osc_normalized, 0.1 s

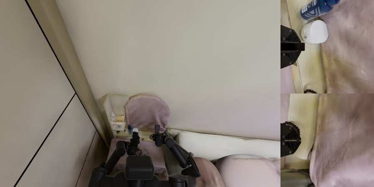R 480 -161 163, 56 4 -83, 7 -100 0, 2. L 443 31 157, 73 -15 -67, -20 -98 1, 17. Camera -56 3 1339, 69 3 -72, 8 -100 4

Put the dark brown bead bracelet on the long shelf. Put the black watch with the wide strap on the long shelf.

[0.038, -0.028, -0.026, -0.002, -0.006, 0.001, 1.00, 0.064, -0.056, -0.005, -0.001, 0.000, -0.012, 0.93]
